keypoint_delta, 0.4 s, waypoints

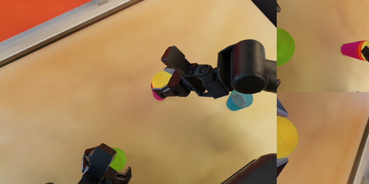R 76 749 314, -56 76 32, 49 0 87, 74. L -74 772 71, 32 76 56, 87 0 -49, 107. Camera 868, 0 94 34, 100 0 0

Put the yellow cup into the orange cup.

R499502499507500509496500490 L500500500
